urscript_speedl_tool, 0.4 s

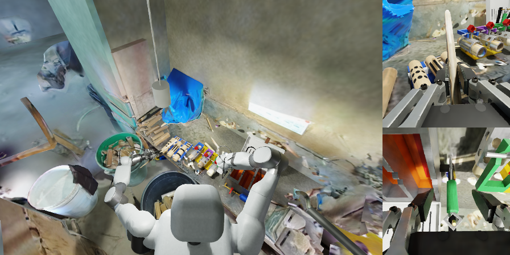R 319 1164 650, 32 83 46, -82 0 57, 64. L -247 1175 767, 85 24 47, 49 0 -87, 15. Camera 1335, 1 74 67, 100 -1 0

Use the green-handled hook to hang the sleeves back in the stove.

speedl(in_tool([-0.035, 0.001, 0.062, 0.00, -0.01, 0.01]), a=5) # right
rq_move(153) # right
speedl(in_tool([0.000, 0.000, 0.000, 0.00, 0.00, 0.00]), a=5) # left
rq_move(255) # left
